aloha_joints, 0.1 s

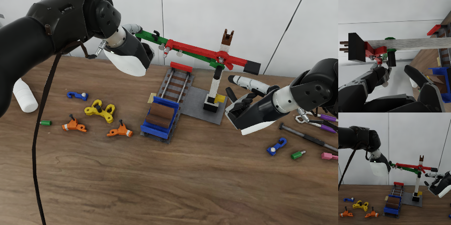R joints -94 -52 108 15 -154 25 -48, 544 -149 222, 66 75 -9, -9 -4 -100, 31, tips -9 129 179, -6 181 173, -12 129 110, -34 125 105, -51 127 109. L joints -108 22 -131 45 118 0 58, 648 88 261, 98 -12 -16, -14 15 -98, 12, tips 50 142 167, 47 175 162, 41 132 105, 62 128 97, 78 128 96. Camera 170 -50 759, 46 6 -88, 12 -99 -1
[-1.887, 0.376, -2.284, 0.790, 2.061, -0.006, 1.018, 0.12, 0.050, 0.142, 0.167, 0.047, 0.175, 0.162, 0.041, 0.132, 0.105, 0.062, 0.128, 0.097, 0.078, 0.128, 0.096, -1.641, -0.901, 1.885, 0.269, -2.688, 0.433, -0.835, 0.31, -0.009, 0.129, 0.179, -0.006, 0.181, 0.173, -0.012, 0.129, 0.110, -0.034, 0.125, 0.105, -0.051, 0.127, 0.109]

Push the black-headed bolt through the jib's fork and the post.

[-1.887, 0.376, -2.284, 0.790, 2.061, -0.006, 1.018, 0.00, 0.050, 0.142, 0.167, 0.047, 0.175, 0.162, 0.041, 0.132, 0.105, 0.062, 0.128, 0.097, 0.078, 0.128, 0.096, -1.645, -0.906, 1.884, 0.261, -2.687, 0.436, -0.832, 0.36, -0.009, 0.129, 0.179, -0.006, 0.181, 0.173, -0.012, 0.129, 0.110, -0.034, 0.125, 0.105, -0.051, 0.127, 0.109]
